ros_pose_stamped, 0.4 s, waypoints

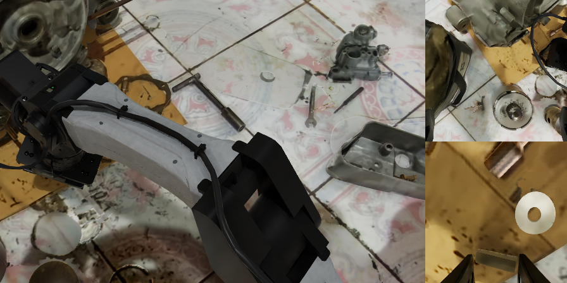R 356 154 22, 17 22 -96, -23 -94 -26, 35. L 275 316 299, 44 -4 -90, -2 -100 3, 98. Camera -9 -5 714, 51 -8 -85, -4 -100 7
right_pose: {position: {x: 0.3556, y: 0.1544, z: 0.0223}, orientation: {x: -0.982, y: 0.129, z: -0.071, w: 0.122}}
right_gripper: {position: 0.0352}
left_pose: {position: {x: 0.2752, y: 0.3157, z: 0.2993}, orientation: {x: 0.975, y: -0.005, z: 0.224, w: 0.017}}
left_gripper: {position: 0.0981}

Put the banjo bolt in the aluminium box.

right_pose: {position: {x: 0.3586, y: 0.1031, z: 0.0584}, orientation: {x: -0.991, y: -0.055, z: -0.062, w: 0.104}}
right_gripper: {position: 0.0271}
left_pose: {position: {x: 0.2752, y: 0.3156, z: 0.2996}, orientation: {x: 0.974, y: -0.005, z: 0.224, w: 0.017}}
left_gripper: {position: 0.0982}
